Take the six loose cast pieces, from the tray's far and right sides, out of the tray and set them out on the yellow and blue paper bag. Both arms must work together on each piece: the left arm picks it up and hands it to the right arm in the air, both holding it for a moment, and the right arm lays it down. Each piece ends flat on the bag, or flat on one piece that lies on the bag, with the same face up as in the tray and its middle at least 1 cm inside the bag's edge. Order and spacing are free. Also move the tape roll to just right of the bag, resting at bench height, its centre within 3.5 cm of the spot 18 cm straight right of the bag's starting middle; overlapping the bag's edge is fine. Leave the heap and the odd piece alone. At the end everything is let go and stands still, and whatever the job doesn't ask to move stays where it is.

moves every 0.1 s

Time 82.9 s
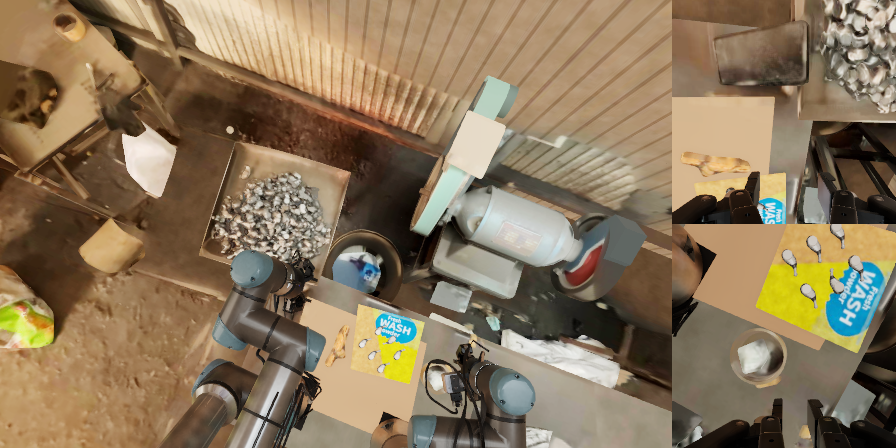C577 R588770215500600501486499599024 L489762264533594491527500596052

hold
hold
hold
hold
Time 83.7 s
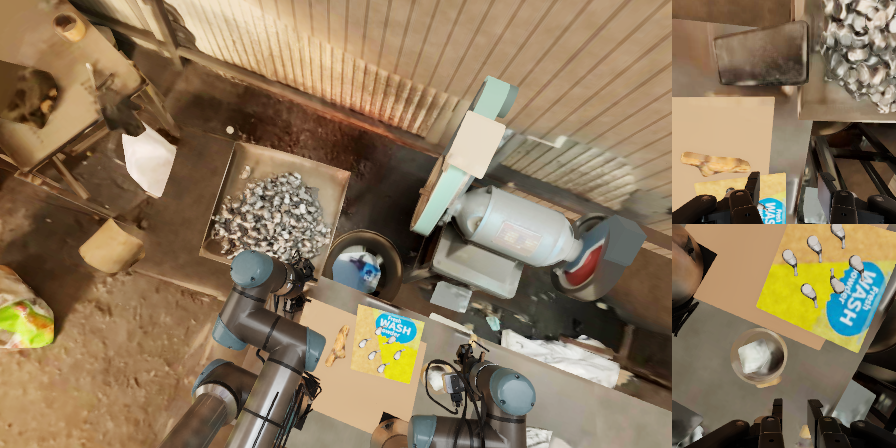C577 R588770215500600501486499599024 L489762264533594491527500596052

hold
hold
hold
hold
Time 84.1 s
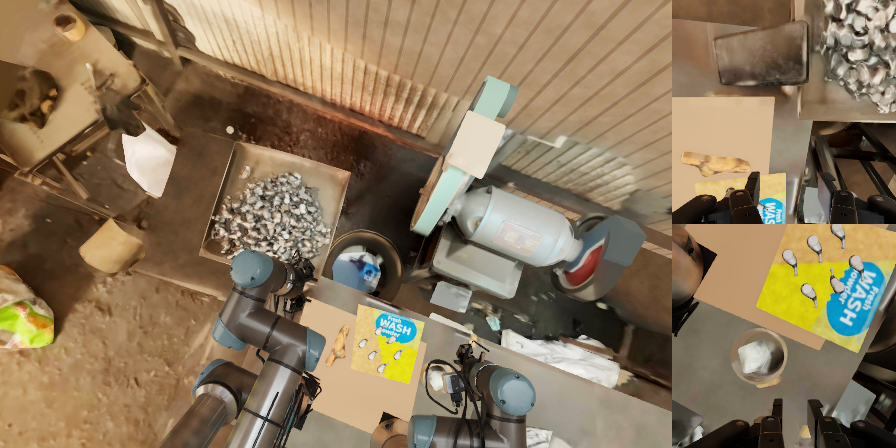C577 R588770215500600501486499599024 L489762264533594491527500596052

done
